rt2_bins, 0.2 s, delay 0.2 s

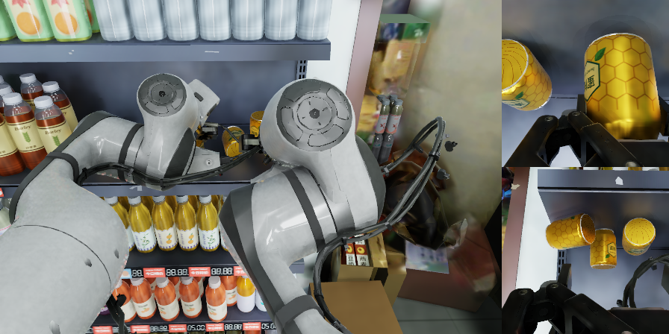R 435 54 146, 79 17 -59, -21 98 -1, 88. L 550 284 75, 73 22 -65, -28 96 0, 66. Camera -108 2 474, 81 16 -57, 19 -98 0

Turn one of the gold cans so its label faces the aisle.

0 128 128 128 128 128 128 2 127 127 128 126 136 100 180
